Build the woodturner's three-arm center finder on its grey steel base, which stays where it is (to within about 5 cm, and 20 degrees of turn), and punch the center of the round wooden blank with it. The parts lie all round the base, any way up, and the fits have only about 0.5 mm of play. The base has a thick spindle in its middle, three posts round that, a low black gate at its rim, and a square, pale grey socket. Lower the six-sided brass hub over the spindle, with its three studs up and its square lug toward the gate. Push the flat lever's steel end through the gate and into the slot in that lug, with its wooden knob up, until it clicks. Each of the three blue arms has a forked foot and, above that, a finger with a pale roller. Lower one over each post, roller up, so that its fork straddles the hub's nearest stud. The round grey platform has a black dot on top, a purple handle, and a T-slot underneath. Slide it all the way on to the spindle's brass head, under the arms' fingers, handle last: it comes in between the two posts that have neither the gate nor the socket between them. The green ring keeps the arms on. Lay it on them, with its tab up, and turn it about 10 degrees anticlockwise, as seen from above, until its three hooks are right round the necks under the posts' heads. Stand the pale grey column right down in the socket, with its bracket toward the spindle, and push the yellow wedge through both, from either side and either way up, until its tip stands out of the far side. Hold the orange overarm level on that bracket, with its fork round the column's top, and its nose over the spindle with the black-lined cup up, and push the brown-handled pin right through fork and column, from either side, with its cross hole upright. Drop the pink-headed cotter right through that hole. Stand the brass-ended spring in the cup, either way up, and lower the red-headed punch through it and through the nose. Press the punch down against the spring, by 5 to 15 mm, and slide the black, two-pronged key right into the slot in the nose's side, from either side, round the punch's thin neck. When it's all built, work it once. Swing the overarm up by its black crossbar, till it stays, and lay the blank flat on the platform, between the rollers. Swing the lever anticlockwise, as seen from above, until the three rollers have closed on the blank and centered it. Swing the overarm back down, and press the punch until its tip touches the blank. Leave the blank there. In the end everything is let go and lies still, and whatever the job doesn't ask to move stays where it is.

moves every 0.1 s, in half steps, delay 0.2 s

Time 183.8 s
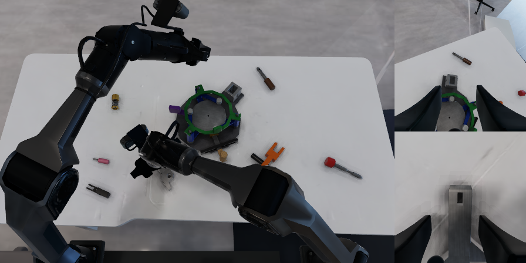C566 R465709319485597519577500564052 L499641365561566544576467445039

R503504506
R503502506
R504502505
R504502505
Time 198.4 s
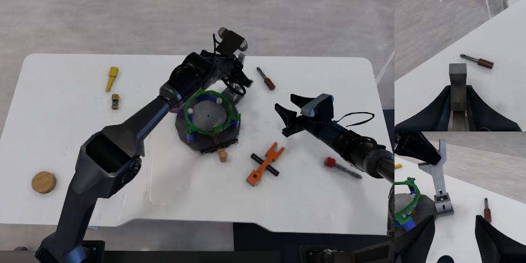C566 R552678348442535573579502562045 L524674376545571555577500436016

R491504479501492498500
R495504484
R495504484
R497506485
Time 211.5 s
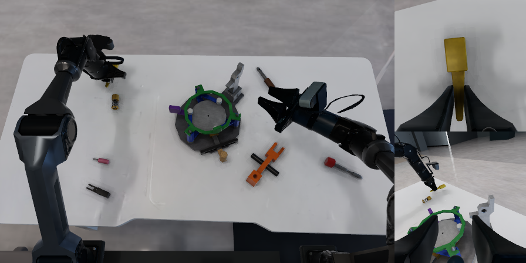C566 R537662346422520560563520575037 L427702389502595530595507470012

L589444542547570542490
L597438536548572541490
L603432530549572539490
L614428517550572537490
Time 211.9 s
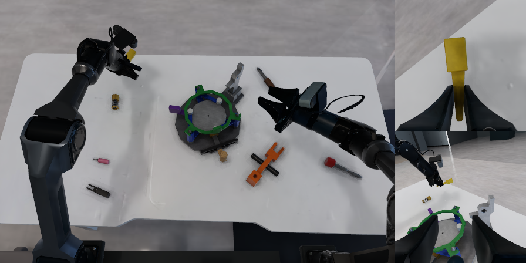C566 R537662346422520560563520575037 L441695396499585552572537441012

L621426508551574535490
L631426495552574534490
L636426486552574534490
L643426470551574531490
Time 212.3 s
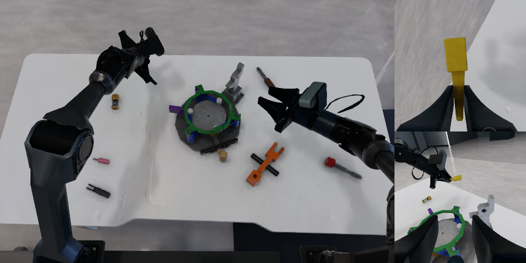C566 R537662346422520560563520575037 L460686397509570570535564431012

L648426456552576529490
L650428439553576527490
L650428428554576523490
L643434412551574519490
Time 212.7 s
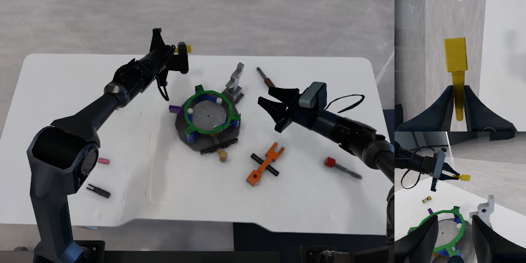C566 R537662346422520560563520575037 L484676392531554578495583445012

L636438404550570517490
L619446401543564513490
L605452402540558511490
L585458412533548507490
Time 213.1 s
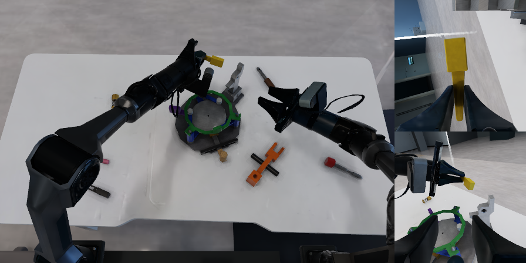C566 R537662346422520560563520575037 L505668378556539573469592475012

L570464420529542505490
L559468427524536502490
L551472430522532501490
L534478450514522499490
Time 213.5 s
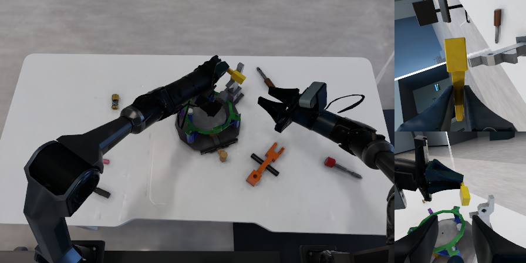C566 R537662346422520560563520575037 L517663366571531563461592498012

L519484470508514498490
L510486483504508497490
L505488487502506497490
L504488489
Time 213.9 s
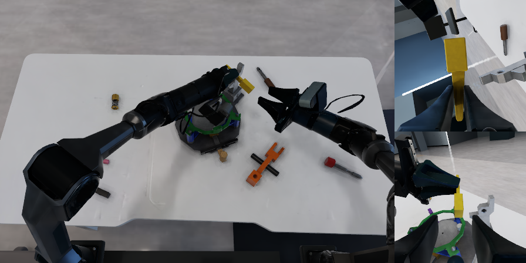C566 R537662346422520560563520575037 L521662361576529559461592506012

L504488489
L502490492
L501496494
hold
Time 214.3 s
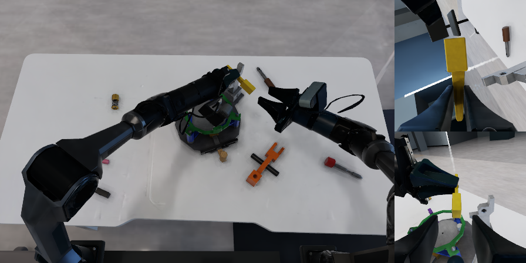C566 R537662346422520560563520575037 L522661360577527558462592507012

hold
hold
hold
hold
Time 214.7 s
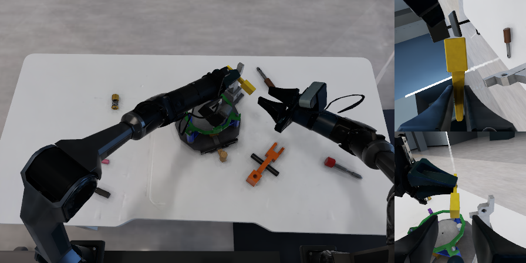C566 R537662346422520560563520575037 L522661360577527557463592507012

R489506508
R476510514
R468512521
R467512527
R471510527
R472508526
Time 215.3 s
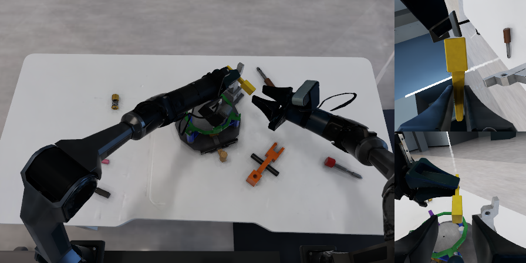C566 R532663349422520559562521575037 L522661360577527557462592507012

R479506521
R484506516
R491504511
R493504508
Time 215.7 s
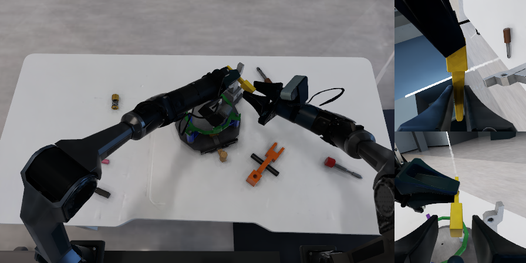C566 R528664352422520559562521575037 L522661360577527557463592507012

R497504505
R498502503
hold
hold
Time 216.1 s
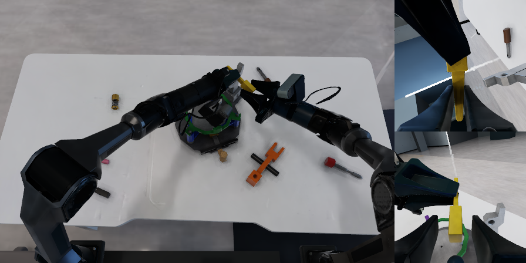C566 R527664353422520559563521575037 L522661360577527557462592507012

hold
R502502501503498499464
R502502501503498499464
R500500500501498498479
R500500500500498500488
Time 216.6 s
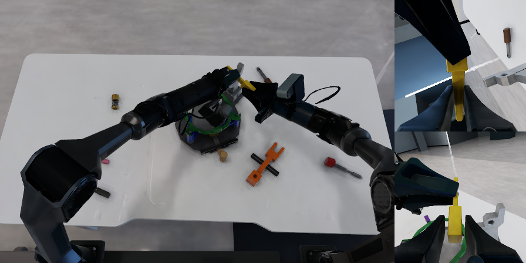C566 R527665353422520559562521575013 L522661360577527557462592507012

R500500500500500500488
R501500498500500500488
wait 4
L502500501500500500520
L500502500499500502520
L500502500499500502515
hold
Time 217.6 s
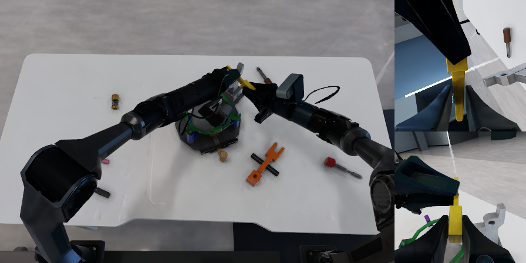C566 R527665354422520559562520576013 L522661360578527557462592507029

L490498497
L482494492
R518500501506500494490 L461490476
R537500503511502488490 L443488466
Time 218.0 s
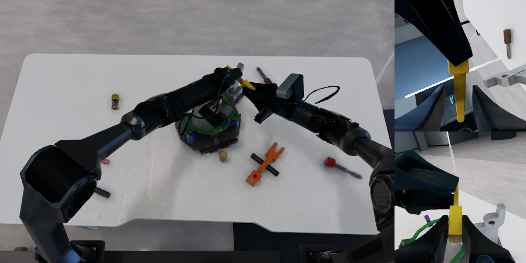C566 R527665354422520559562520576013 L521660359578527557463592508031

R560518515521502475490 L423490487492482498500
R572534526527502464490 L407494515485468494500
R570578523516500463490 L392512545472448489500
R565618515502500464490 L380530564459436487500
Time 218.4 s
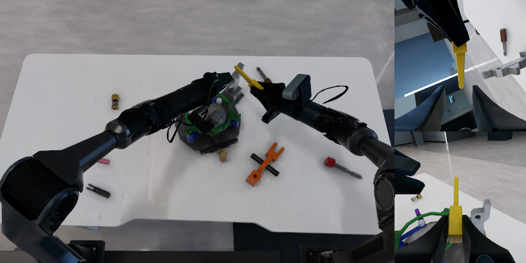C566 R536667356425524562565507575013 L512656354575527560464593503031

R551638499489498471490 L380548559449432485500
R544644488481498476490 L383560545441434483500
R530636483481498480490 L397568521436440480500
R521626479483498486490 L409572502433446476500
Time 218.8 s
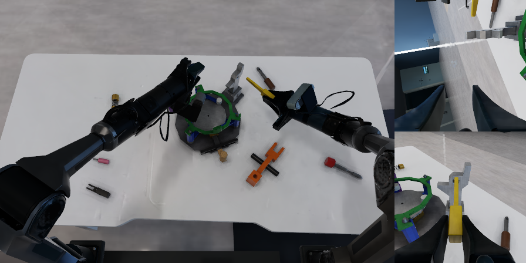C566 R545687357430537561565498576013 L494661364553538576477592469031

R497596496490498490490 L432570483431452471500
R481570514494500494490 L448566471428456465500
R471536527 L473556458427466459500
R468512533 L494544449429474454500
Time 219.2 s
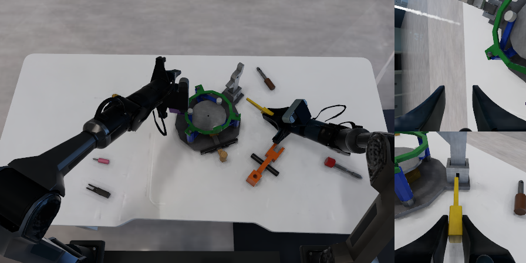C566 R546705355431546556564501577013 L482671362539559571505575434031

R478502522 L519520444437480449500
R490502515 L533502445442484445500
R496504507 L541484454450490445500
R499504506 L545472461458494447500
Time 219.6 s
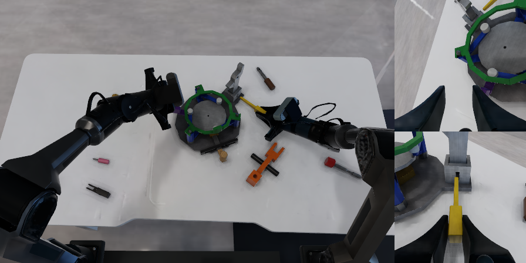C566 R542706358431546557563499577013 L483677354547571552532541415031

R497502505 L543466469469498453500
R497502505 L537462475475500459500
R498502503 L531460481480502462500
L528460486483502465500
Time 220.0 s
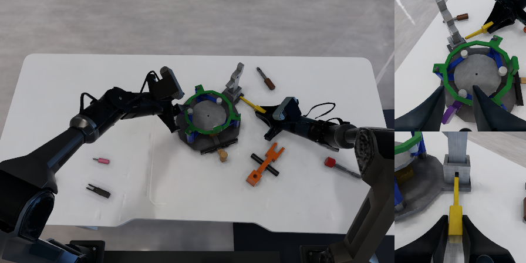C566 R542706358432546557564499577013 L490672349564565542544514411031

L519470490490504476500
L510482494496502486500
L504492497498502495500
L501496498
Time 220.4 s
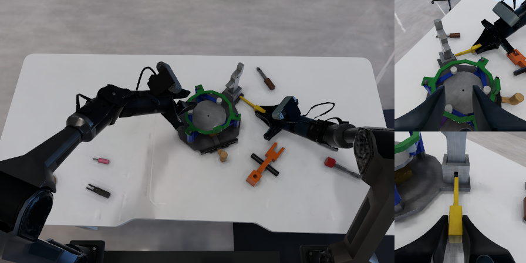C566 R542707359432546557564499577013 L493668347572558538546501411031

hold
hold
hold
hold
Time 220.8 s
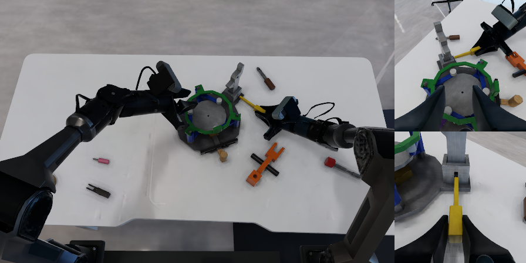C566 R542707359432546557564499577013 L494667347573558538546501411031

hold
hold
hold
hold
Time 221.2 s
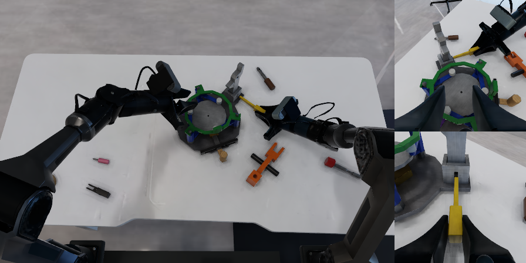C566 R542707359432546557564499577013 L494667347573557537545500411031

hold
R497502501
R495502502
R492500502
R494500503
R496500503
R498500503
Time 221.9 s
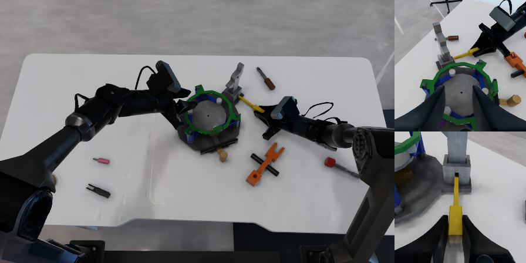C566 R541707359432546557564500577013 L494667347573557537545500411031

hold
R497500501
hold
hold
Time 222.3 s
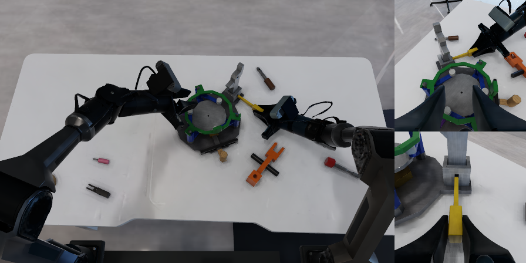C566 R540707359432546557564499577013 L494667347573557537545500411031

hold
hold
R499502502
R499500502
R498500503
R498500503
R497500505
R495500504
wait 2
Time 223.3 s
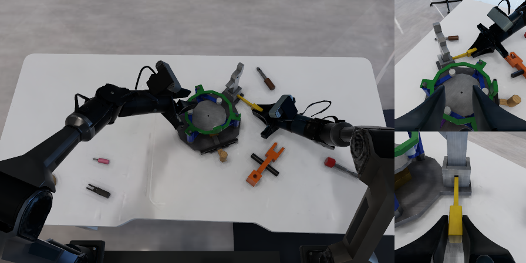C566 R540707360432546557564499577013 L494667347573557537545500411031

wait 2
R499500502499500502490
R496498503
R493498505
R491496509
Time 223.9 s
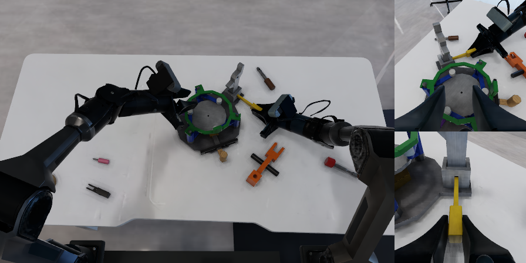C566 R540707360432546557564500577013 L494667347573557537545500411031

R492498507
R491500509
R491500509
R492500507
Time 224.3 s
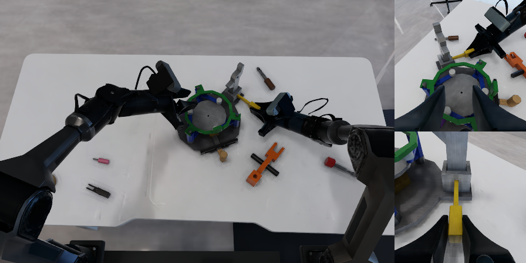C566 R538706362432546557564500577013 L494667347573557537545500411031

R491498509
R488498509
R492498507
R492500507
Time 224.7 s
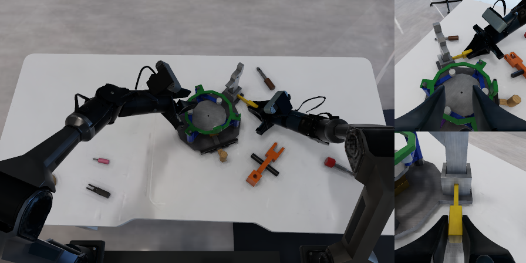C566 R536706363432546557564500577013 L494667347573557537545500411031

R491500509
R492500507
R491498509
R490498510
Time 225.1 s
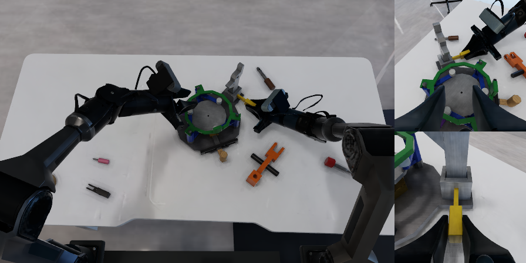C566 R535706364432546557564500577013 L494667347573557537545500411031

R491498509
R491498509
R491498509
R492498507
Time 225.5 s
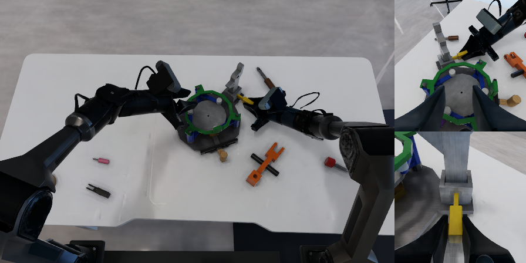C566 R533706366432546556564500577013 L494667347573557537545500411031

R492498507
R494498506
R494498506
R494498506
